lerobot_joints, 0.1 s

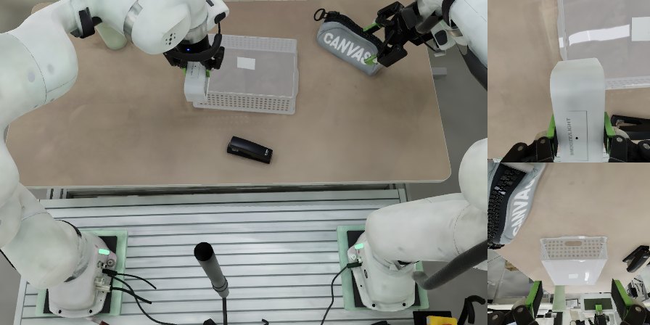R joints 9 -18 -17 -137 36 115 74, 455 -343 188, 6 58 -82, -99 10 0, 82. L joints -47 -5 7 -122 1 118 -31, 406 75 168, 1 -1 -100, -11 -99 1, 48. Camera -182 -28 1085, 35 -1 -94, -2 -100 0
{"right_j1.pos": 9.3, "right_j2.pos": -17.6, "right_j3.pos": -17.3, "right_j4.pos": -137.0, "right_j5.pos": 35.9, "right_j6.pos": 115.2, "right_j7.pos": 74.0, "right_grip.pos": 100, "left_j1.pos": -46.6, "left_j2.pos": -5.3, "left_j3.pos": 7.4, "left_j4.pos": -121.8, "left_j5.pos": 1.0, "left_j6.pos": 117.8, "left_j7.pos": -31.4, "left_grip.pos": 58}

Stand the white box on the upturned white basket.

{"right_j1.pos": 9.3, "right_j2.pos": -17.6, "right_j3.pos": -17.3, "right_j4.pos": -137.0, "right_j5.pos": 35.9, "right_j6.pos": 115.2, "right_j7.pos": 74.0, "right_grip.pos": 100, "left_j1.pos": -47.8, "left_j2.pos": 5.8, "left_j3.pos": 6.1, "left_j4.pos": -108.0, "left_j5.pos": -0.4, "left_j6.pos": 114.3, "left_j7.pos": -33.7, "left_grip.pos": 9}
